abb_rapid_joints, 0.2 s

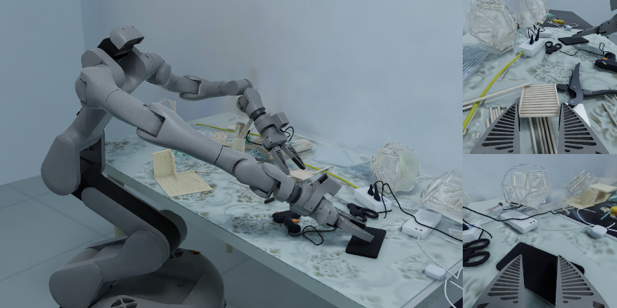R joints 34 -33 -116 -55 101 -3 4, 855 -152 39, 78 36 -51, 42 -91 0, 63. L joints 62 65 -12 -124 -73 52 1, 553 243 45, 67 -39 -64, -45 -89 7, 79. Camera 970 -1610 792, -32 88 -34, 94 34 0
T_ROB_R: MoveAbsJ [33.9,-32.9,-116.5,-55.1,101.3,-3.5,4.1], vmax, fine, tool0;
T_ROB_R: g_MoveTo 62.7;
T_ROB_L: MoveAbsJ [62.1,64.6,-11.6,-124.0,-72.9,51.9,1.1], vmax, fine, tool0;
T_ROB_L: g_MoveTo 78.6;

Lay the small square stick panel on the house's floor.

T_ROB_R: g_MoveTo 63.2;
T_ROB_L: MoveAbsJ [62.8,63.7,-12.3,-126.2,-72.9,52.9,3.2], vmax, fine, tool0;
T_ROB_L: g_MoveTo 70.9;
